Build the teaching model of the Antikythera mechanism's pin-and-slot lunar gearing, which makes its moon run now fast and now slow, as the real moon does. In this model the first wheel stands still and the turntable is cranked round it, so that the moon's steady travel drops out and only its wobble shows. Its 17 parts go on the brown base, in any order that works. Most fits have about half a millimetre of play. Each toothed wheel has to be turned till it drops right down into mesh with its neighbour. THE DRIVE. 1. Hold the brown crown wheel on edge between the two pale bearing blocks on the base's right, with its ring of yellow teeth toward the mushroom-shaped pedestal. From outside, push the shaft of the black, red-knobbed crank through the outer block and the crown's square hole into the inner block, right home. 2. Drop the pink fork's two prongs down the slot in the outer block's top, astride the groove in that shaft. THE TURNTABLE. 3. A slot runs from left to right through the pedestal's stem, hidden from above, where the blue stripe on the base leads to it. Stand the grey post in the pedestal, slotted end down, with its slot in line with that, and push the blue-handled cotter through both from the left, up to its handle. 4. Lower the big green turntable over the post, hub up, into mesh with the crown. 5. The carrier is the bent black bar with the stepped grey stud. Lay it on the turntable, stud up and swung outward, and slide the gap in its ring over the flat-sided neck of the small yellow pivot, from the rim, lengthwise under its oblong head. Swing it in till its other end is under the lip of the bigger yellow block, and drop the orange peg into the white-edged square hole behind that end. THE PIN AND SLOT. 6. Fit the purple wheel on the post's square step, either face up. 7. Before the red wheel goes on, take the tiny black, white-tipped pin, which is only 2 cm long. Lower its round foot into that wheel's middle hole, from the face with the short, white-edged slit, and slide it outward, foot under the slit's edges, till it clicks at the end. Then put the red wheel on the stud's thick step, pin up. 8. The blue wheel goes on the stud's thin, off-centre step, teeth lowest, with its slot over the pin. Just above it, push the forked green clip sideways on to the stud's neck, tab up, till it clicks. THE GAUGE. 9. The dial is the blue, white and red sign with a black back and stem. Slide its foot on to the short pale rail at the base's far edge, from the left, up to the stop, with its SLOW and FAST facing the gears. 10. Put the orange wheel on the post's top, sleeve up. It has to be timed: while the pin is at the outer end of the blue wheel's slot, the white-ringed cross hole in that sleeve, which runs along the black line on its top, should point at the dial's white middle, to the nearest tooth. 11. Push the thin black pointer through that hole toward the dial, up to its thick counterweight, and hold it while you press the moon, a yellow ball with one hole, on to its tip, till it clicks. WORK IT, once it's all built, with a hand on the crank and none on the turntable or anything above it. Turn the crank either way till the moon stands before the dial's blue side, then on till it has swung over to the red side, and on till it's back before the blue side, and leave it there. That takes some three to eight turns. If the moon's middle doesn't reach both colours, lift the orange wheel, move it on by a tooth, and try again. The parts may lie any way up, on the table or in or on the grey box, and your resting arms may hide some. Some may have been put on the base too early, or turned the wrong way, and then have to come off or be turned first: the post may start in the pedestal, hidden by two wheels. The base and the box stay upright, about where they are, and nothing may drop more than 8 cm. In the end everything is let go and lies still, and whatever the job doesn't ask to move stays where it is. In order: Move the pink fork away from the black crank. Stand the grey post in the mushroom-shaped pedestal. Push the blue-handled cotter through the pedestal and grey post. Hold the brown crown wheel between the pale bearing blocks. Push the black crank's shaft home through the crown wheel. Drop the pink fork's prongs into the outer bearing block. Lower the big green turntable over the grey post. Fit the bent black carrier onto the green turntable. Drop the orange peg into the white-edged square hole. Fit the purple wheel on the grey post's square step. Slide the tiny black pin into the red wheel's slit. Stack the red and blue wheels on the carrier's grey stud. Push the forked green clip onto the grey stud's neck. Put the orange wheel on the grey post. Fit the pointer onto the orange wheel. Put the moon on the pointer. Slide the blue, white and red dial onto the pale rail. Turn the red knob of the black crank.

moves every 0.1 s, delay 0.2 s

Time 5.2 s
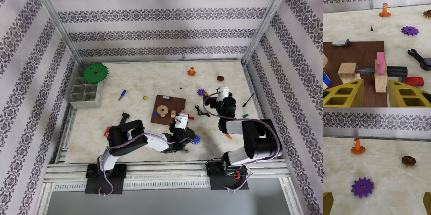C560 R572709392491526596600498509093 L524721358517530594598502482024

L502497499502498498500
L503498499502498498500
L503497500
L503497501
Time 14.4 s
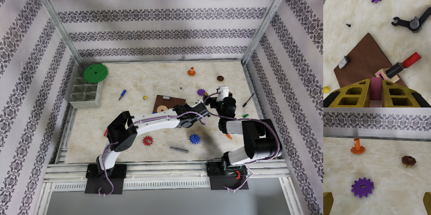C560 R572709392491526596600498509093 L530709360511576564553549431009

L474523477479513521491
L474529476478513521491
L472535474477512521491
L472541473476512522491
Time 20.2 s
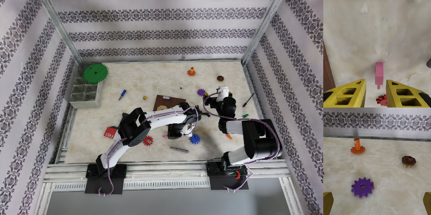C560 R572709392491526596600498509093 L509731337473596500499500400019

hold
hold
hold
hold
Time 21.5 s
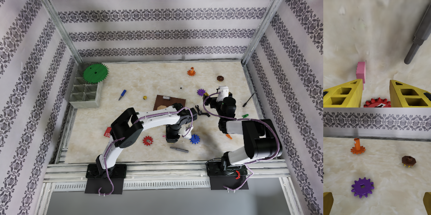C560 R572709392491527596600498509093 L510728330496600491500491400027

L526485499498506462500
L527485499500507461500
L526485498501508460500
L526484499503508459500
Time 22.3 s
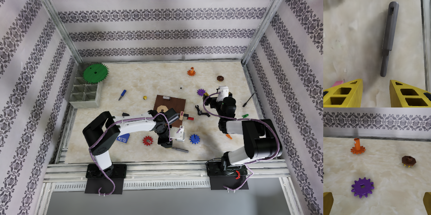C560 R572709392491527596600498509093 L509732322542589481487485402027

L519476504508507469500
L517476505508506473500
L513478505507505477500
L511479504507505480500
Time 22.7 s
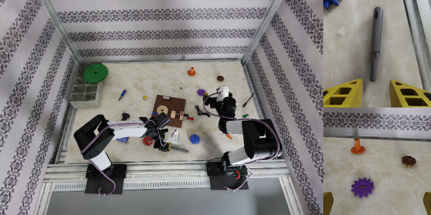C560 R572709392491527596600498509093 L509733319555581480481489402027

L508480503507504481500
L506481503507504482500
L507480505507503484500
L510479506507503485500
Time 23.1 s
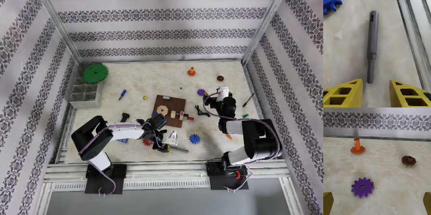C560 R572709392491527596600498509093 L509733318558579480479491403027

L511479507507503485500
L510479507506503486500
L510480506506503486500
L509480506506502487500
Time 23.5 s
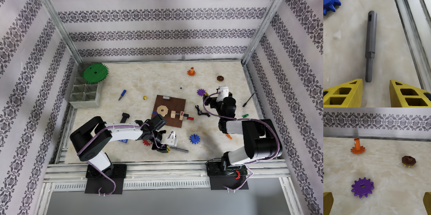C560 R572709392491527596600498509093 L509733318560578480479492403027

L509482506506502488500
L509487506505502491500
L507492505503501494500
L505497503502500497500
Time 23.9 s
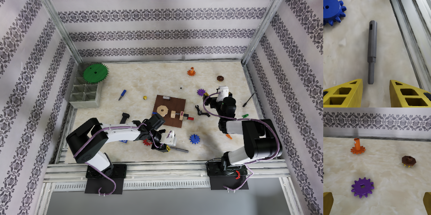C560 R572709392491527596600498509093 L510729319567572482476498403027

L502499502
hold
hold
hold
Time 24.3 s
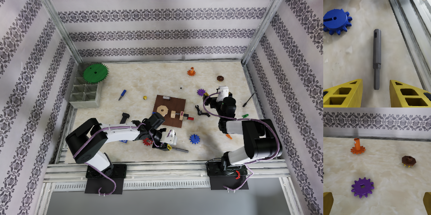C560 R572709392491527596600498509093 L511728320568571483476500403027

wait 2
L502506499501498508500
L505512498502497515500
L512513497503498520500
L518513495503498523500
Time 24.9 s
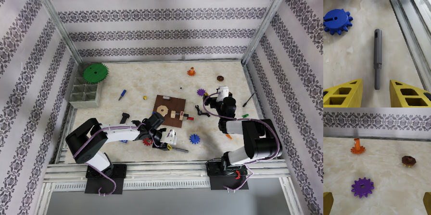C560 R572709392491527596600498509093 L511728320567573485476501403027

L518517496502498519500
L513520496501497515500
L509522497501497512500
L506517499500497509500
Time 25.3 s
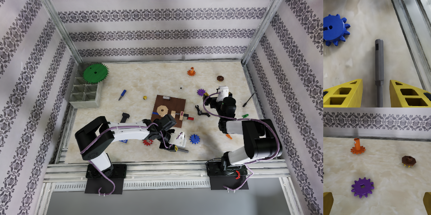C560 R572709392491527596600498509093 L520730319557581486474501403027

L506514499500498507500
L506513499500498506500
L507514498500498505500
L508514498500498505500
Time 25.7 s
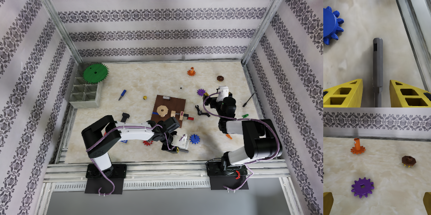C560 R572709392491527596600498509093 L520734318553583486475500403027

L508510500501498503500
L510509501502499503500
L511509501
L511510500
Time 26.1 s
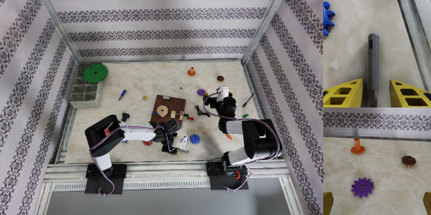C560 R572709392491527596600498509093 L520736317551585485475498403027

L511507501
L510505502
L510503502
L509503502
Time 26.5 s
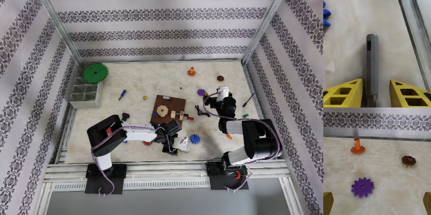C560 R572709392491527596600498509093 L521738317550585485475498403027

L509504502
L509504502
L507503502
L504502502
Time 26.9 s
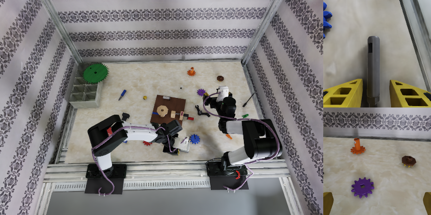C560 R572709392491527596600498509093 L522739317550586486475499403027

L501500501
hold
hold
hold
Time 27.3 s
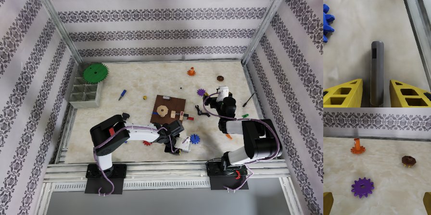C560 R572709392491527596600498509093 L523739317550586487476499403027

L499500499499500500483
L499500500499500500483
L499500499499500500490
hold
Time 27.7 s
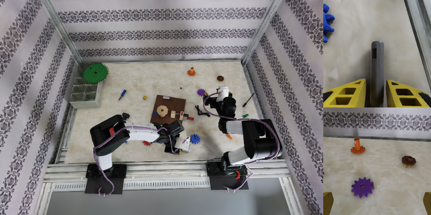C560 R572709392491527596600498509093 L523739317549586487476499403014

L499500500499500500492
L499500499499500500492
L499500499499501500493
hold
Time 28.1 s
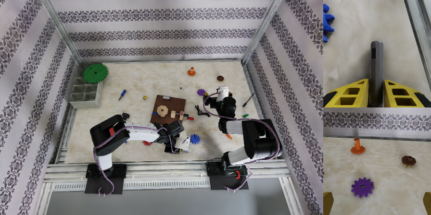C560 R572709392491527596600498509093 L523739317550586487476499403013

hold
L498496499
L497492498499501501490
L496484497
L496475497
L498469499
L500464500500501498490
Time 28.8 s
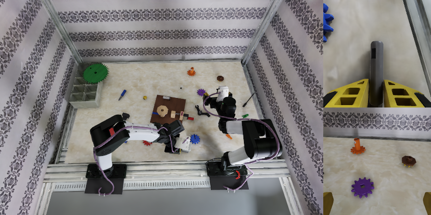C560 R572709392491527596600498509093 L523737317548587486476498403013

L500470500
L497479498
L495487497
L495489498
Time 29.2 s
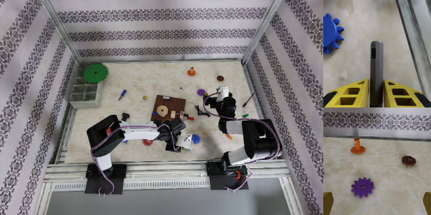C560 R572709392491527596600498509093 L524732317549586486476498403013

L497488499
L497488499
L498488499
L499491500
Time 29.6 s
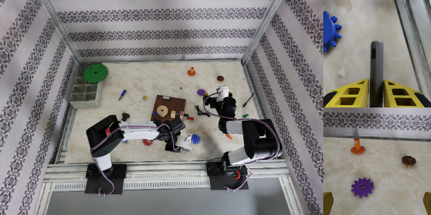C560 R572709392491527596600498509093 L523730317549586486476498403013

L500496500
hold
hold
hold
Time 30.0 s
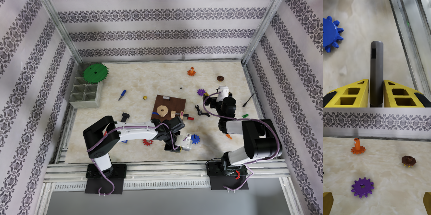C560 R572709392491527596600498509093 L523729316549586486475498403013

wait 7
L499499509498492500490
L498497517495485501490
L497494526492479501490
L497491532490475501490
L495490533488474501490
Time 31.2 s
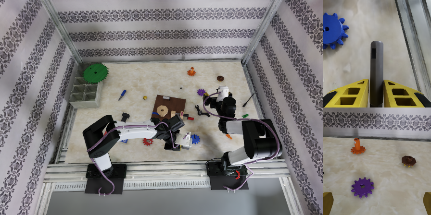C560 R572709392491527596600498509093 L522727322551585489487495401013

L493492531487474502490
L491493529486474502490
L490495527486474502490
L489496527485473502490
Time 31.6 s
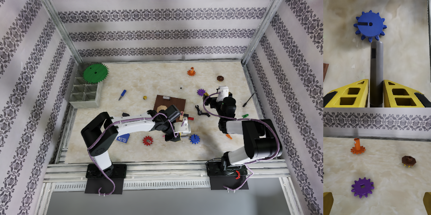C560 R572709392491527596600498509093 L521723334555584495512486402013

L488496528485473502490
L487495529485473501490
L487497529485474501490
R487503505496497507460 L485499528485474500490
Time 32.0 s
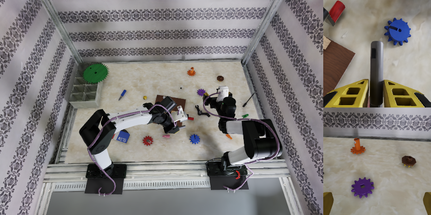C560 R572709392491527596600498509093 L518719343556583500534477409013

R475507510492494513460 L485500527485474500490
R463506517490492518460 L484503525485475500490
R456505521489491521464 L485503524485476500490
R463507515490492518474 L489505518487481500490
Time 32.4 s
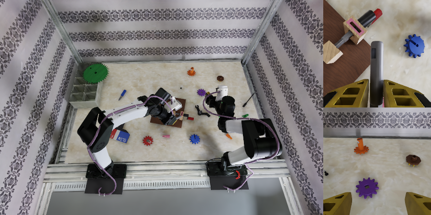C560 R567709395486529595599506513045 L512716353558582505555467423013

R463508513488492518491 L489506518487481500490
R460508512487492519500 L488508519487480500490
R463506511488493516500 L488510516488483500490
R460506510487493517500 L487510518488482500490
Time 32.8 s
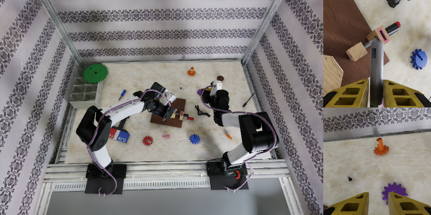C560 R555709401473533590595525519019 L508714361558581510568458440013

R459507509485493517500 L486510520488481499490
R463508508486493515500 L488509518489483499490
R460508506485493515500 L486510519489482498490
R457509504483493516500 L486510521488481498490
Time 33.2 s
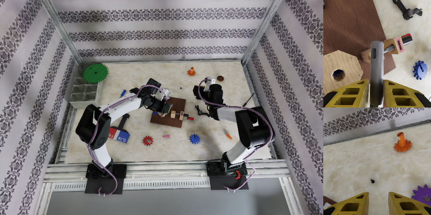C560 R544709404463536585589539522019 L503713367558580513575453454013

R461509503485494514500 L489510518490483498490
R459508501484493515500 L487510520489482498490
R458509500482493515500 L485510521489481497490
R462508501484494513500 L487510519490483497490
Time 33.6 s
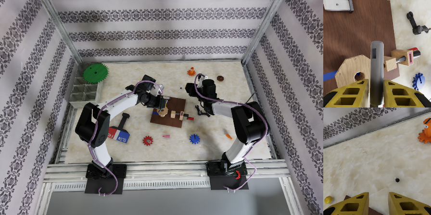C560 R533709405453540579582553522019 L499713372558580517580448470013

R458508498482494513500 L485511521490482497490
R456509495480494514500 L485511522490481496490
R461509496482495512500 L487511520491483496490
R459509493481494512500 L485511522491482496490
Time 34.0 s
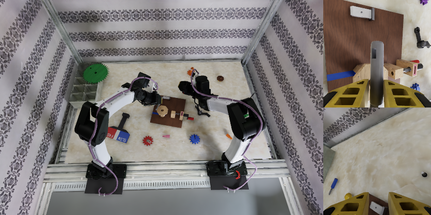C560 R521709406444544570574565518019 L493714378557579520582444489013

R458510491479494512500 L484511524492481495490
R462509492481495510500 L487510522493483495490
R459509489480495510500 L485510524493482495490
R458510487478495510500 L484511524493481494490
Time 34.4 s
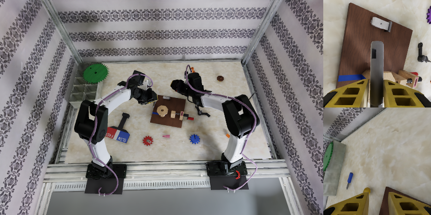C560 R509709405436546561565575511019 L486715383556579524580441508013

R462510488480495508500 L486510523494484495490
R461511485478495508500 L484510524494483494490
R460511483476495508500 L482510524493481494490
R464511484478496507500 L485510522494483494490
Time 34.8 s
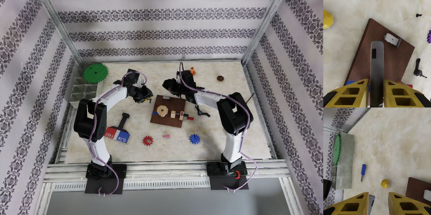C560 R497709403429549551558582502019 L480716387555579527575439525013

R462511480477496506500 L482510523494482494490
R463512478477496506500 L482510523494482493490
R466512480478496505500 L483510522495484494490
R469512481480496504500 L484510520496485494490
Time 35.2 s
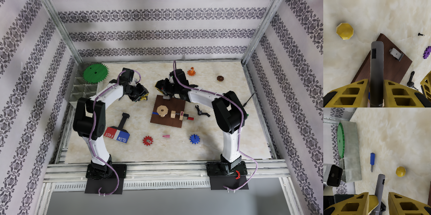C560 R486709399424551540552585489019 L473717392554578531566438541013

R475511483482496503500 L488509518496487495490
R478510484484497502500 L490509516497489496490
R481510485486497501500 L491510514497491496490
R484510487487497501500 L493510513498492497490
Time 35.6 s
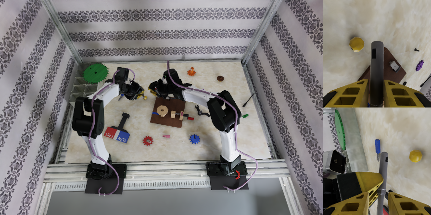C560 R478709395421552531548585479019 L468718395553577535558437552013

R486510489489497500500 L494509512499493497490
R488511490490497500500 L495508512499494498490
R487510490491497500500 L495509511499495498490
R487510489492497500500 L494510511499495498490
